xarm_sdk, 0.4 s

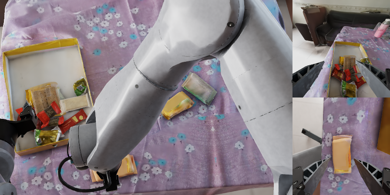R 254 27 31, 0 0 -100, 96 -27 -1, 63. L 452 186 168, 80 -15 -58, -16 -99 4, 83. Camera 100 2 825, 34 -17 -93, -44 -90 0
right.set_servo_cartesian([254.5, 26.9, 30.9, -179.7, -0.1, 74.6])
right.set_gripper_position(649)
left.set_servo_cartesian([452.2, 186.0, 168.0, 176.0, -54.2, -5.8])
left.set_gripper_position(850)

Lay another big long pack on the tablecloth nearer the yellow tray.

right.set_servo_cartesian([255.6, 23.8, 54.0, -179.8, -0.1, 74.7])
right.set_gripper_position(662)
